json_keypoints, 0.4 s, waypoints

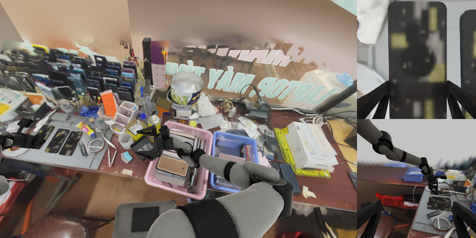R 342 -38 282, -1 99 17, 100 1 0, 84. L 479 552 28, 42 -6 -90, -17 -98 -2, 66. Camera 96 -135 814, 55 -10 -83, -6 -99 8
{"right": {"points": [343.1, -156.1, 261.4, 289.8, -38.4, 281.9, 394.0, -37.3, 282.1]}, "left": {"points": [427.8, 558.6, 136.8, 471.2, 509.2, 27.6, 486.2, 594.0, 29.1]}}

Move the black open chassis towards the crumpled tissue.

{"right": {"points": [343.2, -156.1, 261.4, 289.3, -38.4, 281.9, 394.5, -37.3, 282.0]}, "left": {"points": [426.2, 554.2, 128.0, 467.5, 495.5, 19.4, 485.2, 595.1, 19.4]}}
